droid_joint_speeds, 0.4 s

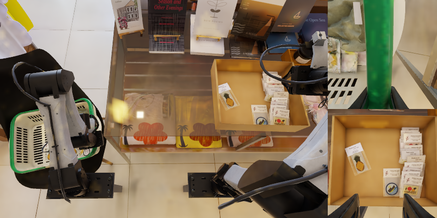R joints -41 79 91 -79 -19 -37, 252 -376 272, 49 0 -87, 0 -100 0, 44. L joints 10 153 26 50 0 -2, 204 266 -232, 21 3 -98, 21 -98 1, 20. Camera -22 -9 752, 37 -4 -93, -1 -100 4

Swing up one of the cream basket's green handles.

[0.00, 0.00, 0.00, 0.00, 0.00, 0.00, 0.54, 0.45, -0.66, -0.20, -0.50, 0.11, 0.45, 0.80]
